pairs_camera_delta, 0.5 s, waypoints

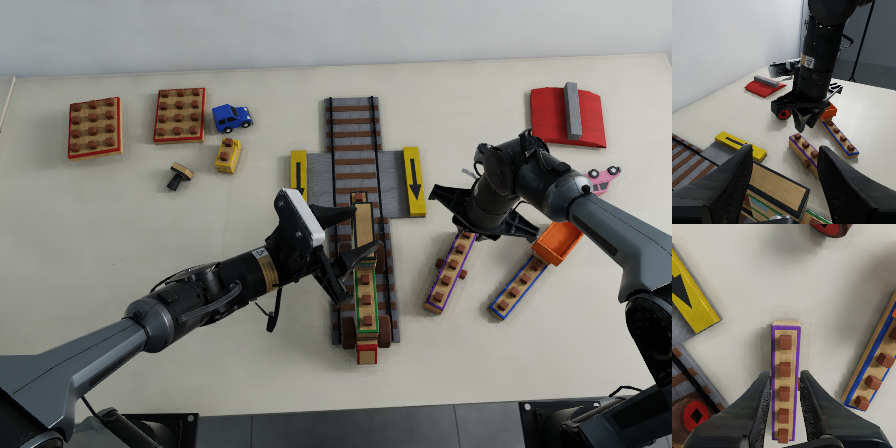R 220 9 811, 1 37 93, 89 41 -17, 25. L 30 9 680, 84 -33 44, 50 78 -37, 55. Camera 827, 0 -43 -90

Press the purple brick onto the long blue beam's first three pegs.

R: position x=-7 y=+19 z=+12 rotation rx=-4.3 ry=+0.2 rz=+1.0 grip=+1 | L: position x=+0 y=+0 z=+0 grip=+1
